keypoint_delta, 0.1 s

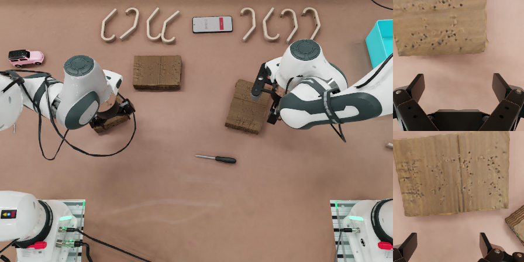R 254 969 406, 0 100 -2, 39 2 92, 89. L -294 974 365, -1 100 -4, 92 2 40, 88. Camera 1046, -2 95 32, 100 2 0

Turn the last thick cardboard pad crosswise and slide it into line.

R499513490512502502489497511 L482509479496499518504502501
